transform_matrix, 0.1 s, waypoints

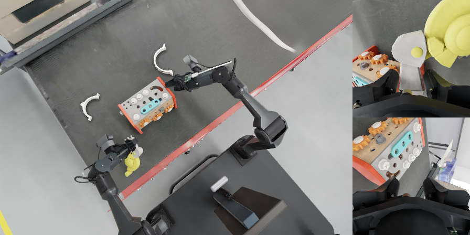R 416 -146 270, 54 63 -57, 26 51 82, 39. L 359 149 151, 21 -55 -81, 16 83 -53, 37. Camera 165 47 1021, 18 -15 -97, -64 -77 1
right matrix: -0.802 0.264 0.536 0.416 0.588 0.511 0.627 -0.146 -0.109 0.818 -0.565 0.270; gripper: 0.039
left matrix: -0.966 0.156 0.207 0.359 0.016 0.833 -0.553 0.149 -0.258 -0.531 -0.807 0.151; gripper: 0.037

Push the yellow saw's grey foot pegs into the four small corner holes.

right matrix: -0.836 0.082 0.542 0.409 0.469 0.619 0.630 -0.136 -0.284 0.781 -0.556 0.283
left matrix: -0.975 -0.019 0.223 0.360 -0.157 0.770 -0.619 0.138 -0.160 -0.638 -0.753 0.168; gripper: 0.000
